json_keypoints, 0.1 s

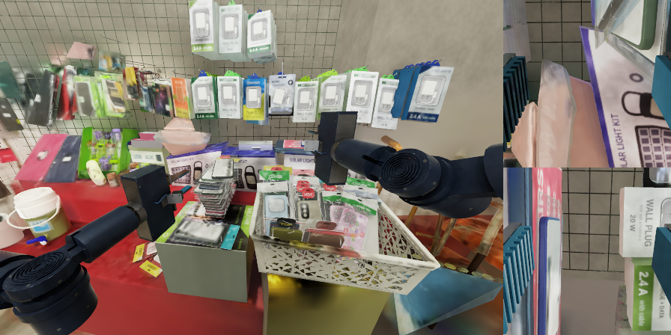R 650 -170 572, 99 9 -9, 9 1 100, 44. L 589 204 464, 96 -29 -1, -1 0 -100, 46. Base. Camera 138 3 690, 93 1 -38, 2 -100 0
{"right": {"points": [531.1, -181.5, 582.6, 647.4, -170.4, 540.7, 652.8, -170.1, 604.0]}, "left": {"points": [473.9, 239.2, 465.1, 588.5, 204.4, 431.6, 588.9, 204.4, 497.2]}, "base": [0.0, 0.0, 0.000]}

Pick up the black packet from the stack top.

{"right": {"points": [531.1, -181.7, 582.7, 647.4, -170.5, 540.1, 652.9, -170.2, 604.7]}, "left": {"points": [477.3, 231.3, 466.3, 592.9, 199.0, 433.9, 592.7, 198.9, 499.4]}, "base": [0.0, 0.0, 0.002]}
